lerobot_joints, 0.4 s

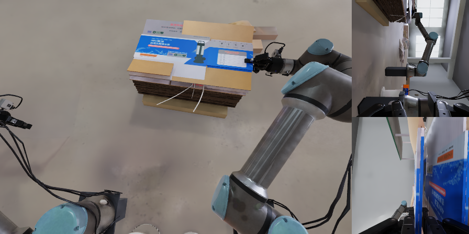R joints 56 -20 46 -24 -27 88, 728 -341 306, 10 99 1, 0 1 -100, 14. L joints 138 -23 49 -27 -119 -91, 342 688 311, -22 -98 -1, 0 -1 100, 40. Camera 124 -19 999, 38 4 -93, 5 -100 -2
{"right_j1.pos": 56.5, "right_j2.pos": -19.9, "right_j3.pos": 45.9, "right_j4.pos": -23.9, "right_j5.pos": -27.5, "right_j6.pos": 88.2, "right_grip.pos": 16, "left_j1.pos": 138.0, "left_j2.pos": -22.6, "left_j3.pos": 48.7, "left_j4.pos": -27.2, "left_j5.pos": -119.4, "left_j6.pos": -90.6, "left_grip.pos": 46}

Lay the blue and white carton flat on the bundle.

{"right_j1.pos": 56.6, "right_j2.pos": -20.5, "right_j3.pos": 47.5, "right_j4.pos": -27.2, "right_j5.pos": -27.3, "right_j6.pos": 90.6, "right_grip.pos": 0, "left_j1.pos": 138.0, "left_j2.pos": -22.6, "left_j3.pos": 48.7, "left_j4.pos": -27.2, "left_j5.pos": -119.4, "left_j6.pos": -90.6, "left_grip.pos": 46}
